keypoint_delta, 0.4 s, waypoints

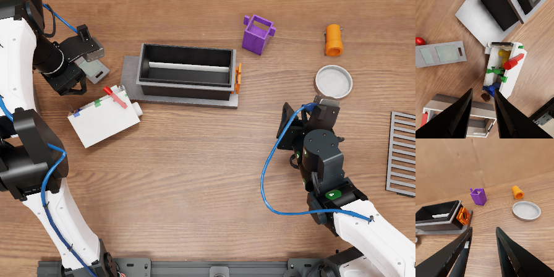R 197 751 313, -9 38 92, 97 25 -1, 40. L -285 768 377, 19 98 -1, 63 -13 -76, 35. Camera 895, 1 95 31, 100 -1 0

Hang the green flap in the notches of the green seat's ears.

R500500500505501500496499500 L520489482481501479495503478
